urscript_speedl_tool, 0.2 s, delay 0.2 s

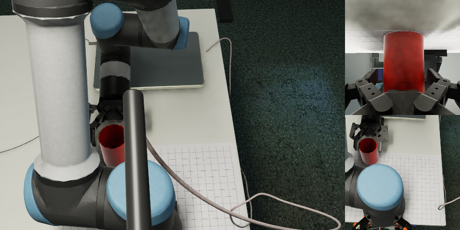R -138 854 536, 2 30 -95, 100 0 2, 85. Camera 918, 0 81 59, 100 0 0

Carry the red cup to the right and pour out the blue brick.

speedl(in_tool([-0.006, -0.002, 0.004, 0.02, 0.02, 0.00]), a=5)
rq_move(134)
